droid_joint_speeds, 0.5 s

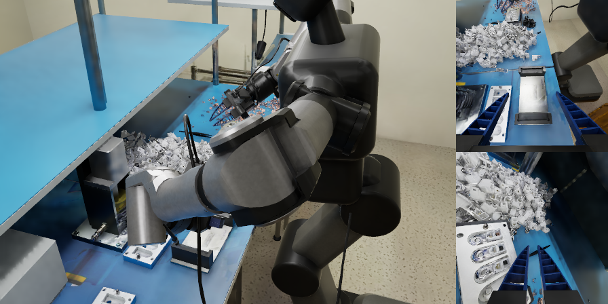R joints -33 -101 76 -123 80 19 19, 377 -272 81, 69 48 -54, 72 -39 58, 17. L joints -21 104 -47 -111 -29 -54 23, 238 240 111, -5 -74 -67, -100 7 0, 102. Camera -49 917 755, 26 -81 -54, -95 -30 0

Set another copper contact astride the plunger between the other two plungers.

[-0.53, 0.14, -0.17, 0.32, 0.36, -1.42, -0.19, 0.83, 0.00, 0.00, 0.00, 0.00, 0.00, 0.00, 0.00, 0.00]
